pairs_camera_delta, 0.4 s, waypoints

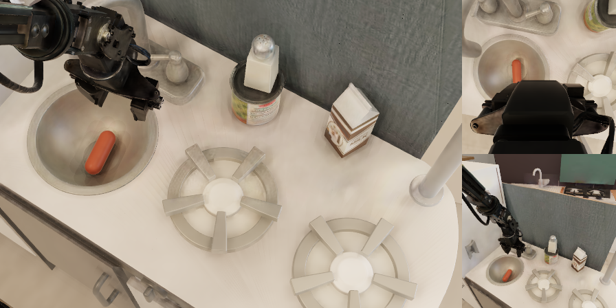R -116 -57 690, 4 29 96, 93 34 -14, 44. Camera 724, 0 -43 -90

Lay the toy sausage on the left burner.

position x=-51 y=+29 z=+67 rotation rx=-4.4 ry=-1.5 rz=-0.3 grip=+1
